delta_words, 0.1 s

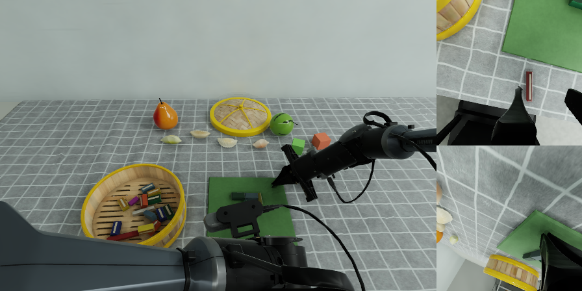R 153 488 379, -60 79 9, 31 34 -89, 0. L 45 455 164, -5 94 33, 97 -3 23, 59. Camera 507, 0 68 73, 100 0 0

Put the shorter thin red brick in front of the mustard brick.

R right 0 L left 6 up 2 near 1 tipaway 1 ccw 1 tipleft 1 open 1
